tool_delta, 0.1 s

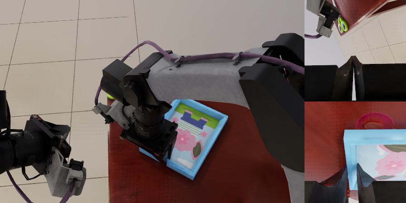R 24 635 335, -1 100 1, 52 -1 85, 14. L -172 542 347, 60 60 53, -35 79 -51, 0. Camera 653, 0 79 61, 100 0 0

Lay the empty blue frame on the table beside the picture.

R507506475500500517486 L501503501499501499500
